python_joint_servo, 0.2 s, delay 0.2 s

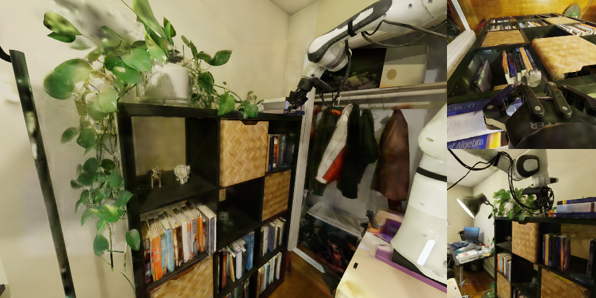R joints -9 -20 -11 -122 12 125 -18, 527 -161 19, 41 10 -91, 10 98 15, 34. Camera 66 683 -46, 77 -61 -19, -61 -79 2
arm.servo_j([-0.159, -0.349, -0.198, -2.136, 0.204, 2.179, -0.313])
arm.gripper.move(0.034)

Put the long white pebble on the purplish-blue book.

arm.servo_j([-0.218, -0.328, -0.224, -1.843, 0.158, 1.958, -0.323])
arm.gripper.move(0.000)
